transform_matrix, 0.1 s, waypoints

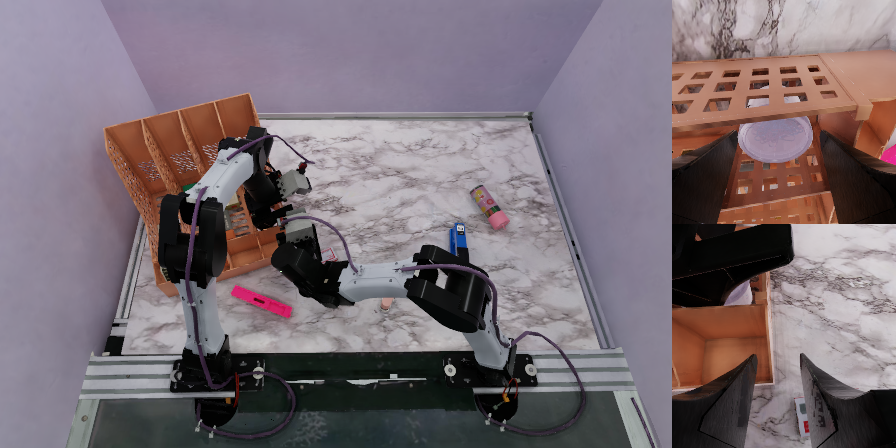R 301 135 65, 90 26 -36, 28 -96 3, 38. L 373 218 55, 0 -25 -97, -95 -30 7, 73. Camera -146 58 961, 48 -2 -88, -2 -100 2
right matrix: 0.340 0.285 0.896 0.301 0.128 -0.958 0.256 0.135 0.932 0.028 -0.362 0.065; gripper: 0.038
left matrix: 0.305 -0.952 0.001 0.373 -0.922 -0.296 -0.248 0.218 0.237 0.075 -0.969 0.055; gripper: 0.073

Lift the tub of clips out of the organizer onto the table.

right matrix: 0.330 0.333 0.883 0.308 0.137 -0.943 0.304 0.144 0.934 0.021 -0.357 0.056; gripper: 0.037
left matrix: 0.290 -0.957 0.010 0.371 -0.922 -0.282 -0.265 0.215 0.256 0.068 -0.964 0.053
